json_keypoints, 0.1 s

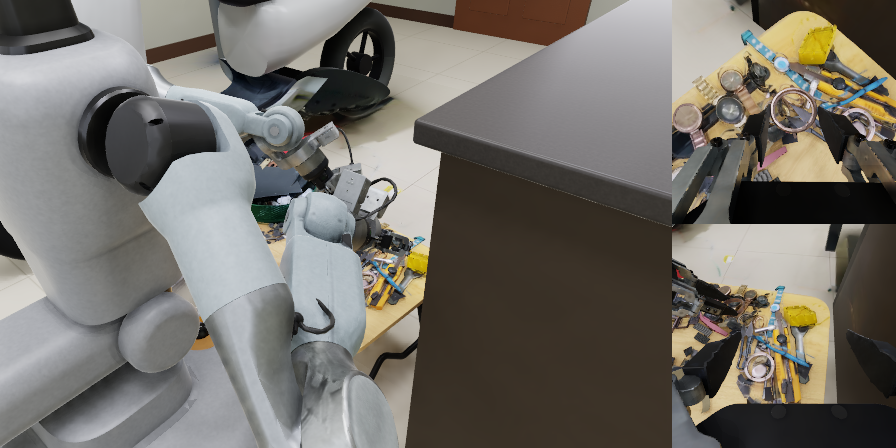R 423 -214 157, 81 12 -58, 13 -99 -2, 92. L 517 -90 77, 30 -54 -78, -78 -61 12, 44. Camera -276 -670 752, 63 53 -56, 64 -77 0
{"right": {"points": [326.1, -228.1, 226.1, 415.9, -158.5, 158.2, 430.5, -269.7, 156.0]}, "left": {"points": [481.0, -24.7, 170.7, 491.9, -109.3, 80.4, 542.3, -70.1, 72.6]}}

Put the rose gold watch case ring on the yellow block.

{"left": {"points": [494.7, -50.0, 165.8, 518.0, -122.6, 72.7, 534.2, -111.2, 69.9]}}
